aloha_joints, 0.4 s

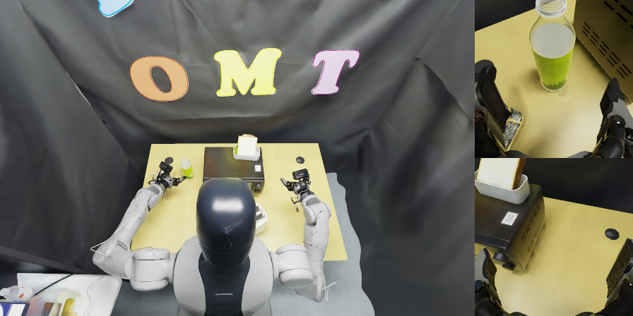R joints -94 -64 119 -128 -45 -18 50, 453 -341 332, 93 26 -27, 28 -96 1, 121. L joints 64 -40 -57 -84 40 -14 -9, 560 278 170, 80 -46 -38, -50 -87 0, 99. Camera -131 -19 1418, 53 -4 -84, -3 -100 3
[1.115, -0.704, -0.993, -1.475, 0.702, -0.238, -0.151, 0.82, -1.643, -1.123, 2.069, -2.235, -0.787, -0.320, 0.870, 1.00]

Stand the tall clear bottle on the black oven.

[1.075, -0.751, -0.973, -1.410, 0.734, -0.254, -0.144, 0.82, -1.643, -1.123, 2.069, -2.235, -0.787, -0.320, 0.870, 1.00]
